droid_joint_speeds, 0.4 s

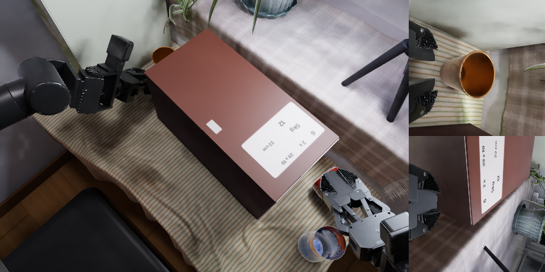R joints -7 -41 9 -78 -14 -10 55, 496 -256 176, 49 77 -41, 87 -45 20, 0. L joints 9 21 -8 -104 35 34 26, 458 281 39, 73 12 -68, 17 -99 0, 27. Camera 189 -185 768, 30 28 -91, 68 -73 0

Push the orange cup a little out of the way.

[-0.17, 0.05, 0.07, 0.22, 0.04, -0.12, 0.11, 1.00, -0.02, -0.01, -0.01, 0.04, -0.01, -0.04, 0.00, 0.67]
